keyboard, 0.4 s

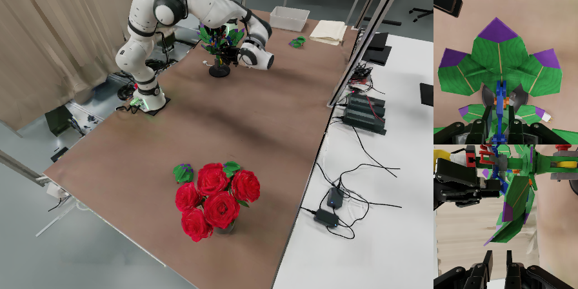R -12 602 1124, -74 18 65, 13 98 -12, 23. L -26 606 1271, 0 100 -1, -95 1 30, 24. Camera 866, -2 80 60, 100 3 0

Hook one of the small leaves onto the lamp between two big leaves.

L> r18 x1
